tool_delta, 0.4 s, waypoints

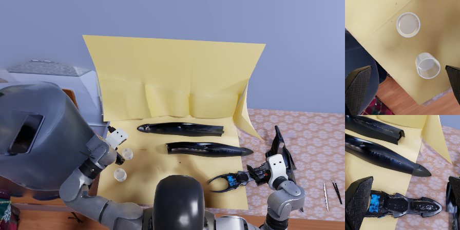R 313 871 234, -28 60 75, 94 2 33, 82. L -212 925 283, 10 99 13, 75 1 -66, 82. Camera 1053, 1 90 44, 100 -1 0

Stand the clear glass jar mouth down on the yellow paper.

L478529523497461513500
